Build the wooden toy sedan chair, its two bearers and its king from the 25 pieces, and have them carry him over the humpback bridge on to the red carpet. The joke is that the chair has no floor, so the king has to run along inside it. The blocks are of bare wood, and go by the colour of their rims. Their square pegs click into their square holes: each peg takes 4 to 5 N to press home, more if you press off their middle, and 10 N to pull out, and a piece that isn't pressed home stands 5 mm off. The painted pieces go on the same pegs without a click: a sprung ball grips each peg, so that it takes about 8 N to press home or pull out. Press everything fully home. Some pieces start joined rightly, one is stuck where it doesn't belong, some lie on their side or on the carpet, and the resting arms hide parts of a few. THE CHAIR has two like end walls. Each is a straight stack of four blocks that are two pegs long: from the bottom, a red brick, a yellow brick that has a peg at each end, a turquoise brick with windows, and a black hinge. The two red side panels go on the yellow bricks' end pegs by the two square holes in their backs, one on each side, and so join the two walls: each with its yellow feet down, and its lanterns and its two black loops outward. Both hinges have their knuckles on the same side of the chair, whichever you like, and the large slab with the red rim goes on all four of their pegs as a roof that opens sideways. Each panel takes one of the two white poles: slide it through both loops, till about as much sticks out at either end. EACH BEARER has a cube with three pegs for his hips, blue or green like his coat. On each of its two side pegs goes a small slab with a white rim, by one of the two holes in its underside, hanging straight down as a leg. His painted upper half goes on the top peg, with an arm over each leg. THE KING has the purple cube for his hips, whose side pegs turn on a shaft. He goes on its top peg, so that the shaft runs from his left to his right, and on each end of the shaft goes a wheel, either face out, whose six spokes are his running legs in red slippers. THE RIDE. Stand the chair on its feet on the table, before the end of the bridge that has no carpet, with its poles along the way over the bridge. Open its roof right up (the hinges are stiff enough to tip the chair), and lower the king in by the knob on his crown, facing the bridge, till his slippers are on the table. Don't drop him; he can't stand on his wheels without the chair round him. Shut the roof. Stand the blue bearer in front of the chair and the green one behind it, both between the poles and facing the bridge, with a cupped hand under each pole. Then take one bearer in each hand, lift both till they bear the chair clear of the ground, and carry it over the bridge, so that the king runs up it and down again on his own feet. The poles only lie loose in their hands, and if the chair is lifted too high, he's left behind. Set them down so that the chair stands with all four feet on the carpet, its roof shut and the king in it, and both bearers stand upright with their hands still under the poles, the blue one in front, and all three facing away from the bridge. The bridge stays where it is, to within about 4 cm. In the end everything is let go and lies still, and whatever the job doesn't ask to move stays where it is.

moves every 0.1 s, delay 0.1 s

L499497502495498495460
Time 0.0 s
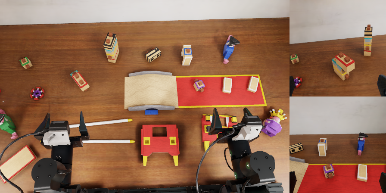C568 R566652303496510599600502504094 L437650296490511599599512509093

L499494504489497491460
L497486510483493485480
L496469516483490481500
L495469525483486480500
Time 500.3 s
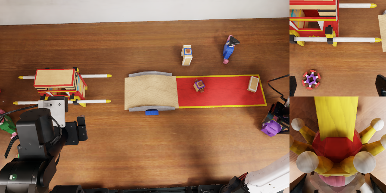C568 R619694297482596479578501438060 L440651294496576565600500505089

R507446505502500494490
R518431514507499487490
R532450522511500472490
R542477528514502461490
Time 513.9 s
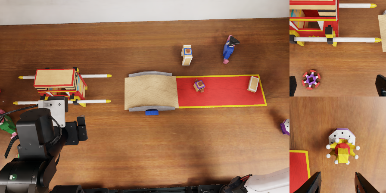C568 R638660297502600502508502400038 L440651294496576565600500505089

R497506494
R497505494
R497505494
R497505494
R497505494
R498504494
R498504494
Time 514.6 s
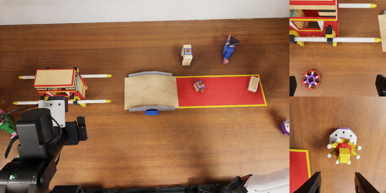C568 R637661298501600503508502400038 L440651294496576565600500505089

R498503494
R498503494
R498503495
R499502495
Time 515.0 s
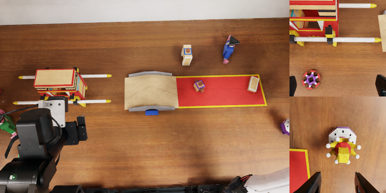C568 R637661297501600502508502400038 L440651294496576565600500505089

R499502495
R499502495
R499502495
R499502495
R499501496
R499500498
hold
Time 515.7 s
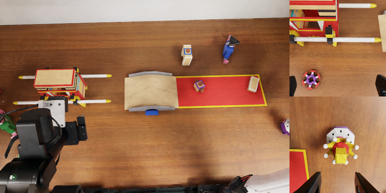C568 R637662296500600502507502400038 L440651294496576565600500505089

hold
R499510498500503500500
R499518498499505500500
R499515498499505501500
R500512499500505500500
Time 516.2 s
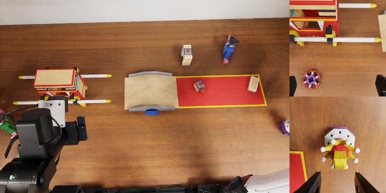C568 R636666296499600501506501400038 L440651294496576565600500505089

R502513500500504500500
R500515499500504500500
R500512499500503500500
R499510499
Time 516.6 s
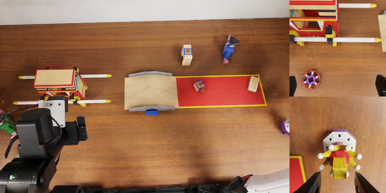C568 R637670296500600502504502400038 L440651294496576565600500505089

R500509500
R501509501
R501507500
R500507500
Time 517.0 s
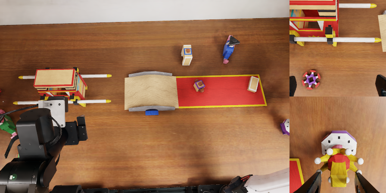C568 R636673296500600502504502400038 L440651294496576565600500505089

R500508500
R500507500
R501505500
R501504500
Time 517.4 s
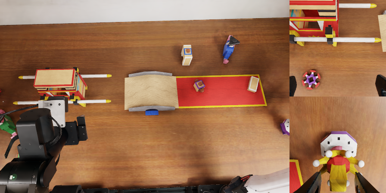C568 R636674295500600502504502400038 L440651294496576565600500505089

R501504501
R501503500
R501503500
R501503500
R500503501
R500503501
R501503500
R501503500
R500503501
R500503501
R501503501
R500503500
R501505501499503501500
R502507501499504501500
R502506501499504501500
R502504501499503500500
R501501501
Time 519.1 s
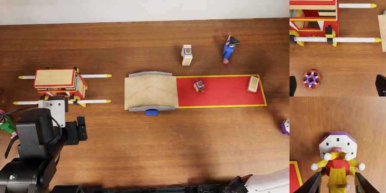C568 R636675295499600501502501400038 L440651294496576565600500505089

R501499501500501500500
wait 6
R501499501
R501499501
R501499501
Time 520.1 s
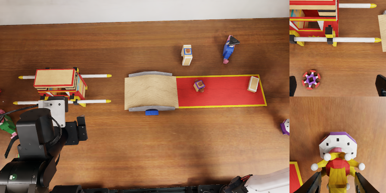C568 R636675295499600501502501400038 L440651294497576565600500505089

R501499501
R501499501
R501499501
R501499501
R501499501501500499462
R502499501501499499462
R501499501500499500485
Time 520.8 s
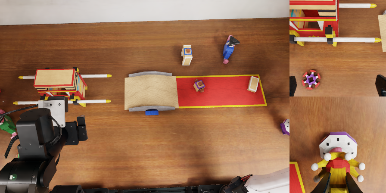C568 R636675295499600501501501400016 L440651294497576565600500505089

R501499501500500500485
R501499501500500499485
hold
hold
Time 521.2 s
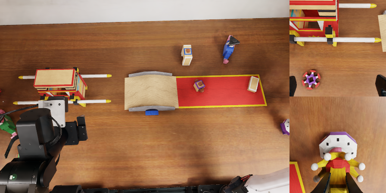C568 R636675295499600501501501400016 L440651294497576565600500505089

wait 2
R497486506501496499490
R494472511501492499490
R482464529502479498490
R471464547504466496490
R458470554504457496490
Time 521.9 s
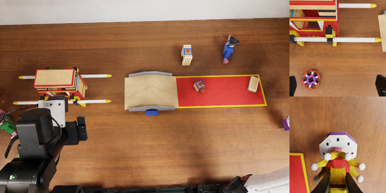C568 R634668300499600501511501401016 L440651294497576565600500505089

R453474552503454497490
R449479546502453497490
R447481545502453497490
R443484540501452497490
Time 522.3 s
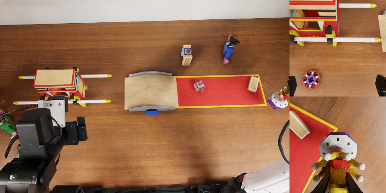C568 R618660318501600505554504416016 L440651294497576565600500505089

R441485537501452497490
R438486531501452497490
R436486528502452497490
R433487523501452497490
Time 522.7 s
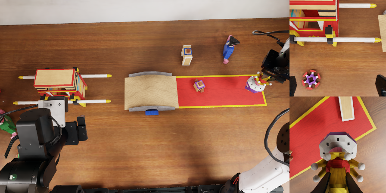C568 R598655331500600507587504452016 L440651294497576565600500505089

R431487520501452497490
R432489515500454497490
R434491511499455497490
R443496506498461497490
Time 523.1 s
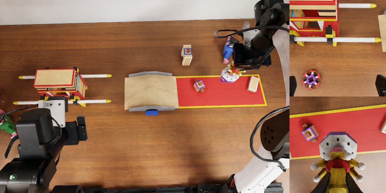C568 R574651338498600507600502498016 L440651294497576565600500505089

R451501503496465498490
R469509500496475498490
R481515500496483498490
R492513498497490498490
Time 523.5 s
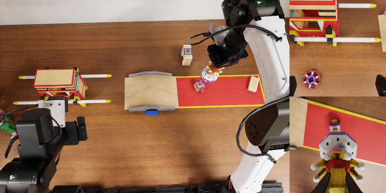C568 R559652339497600502596502529016 L440651294497576565600500505089

R496512498497493498490
R498509497498495499490
R498509497498496499490
R498508496498496499490
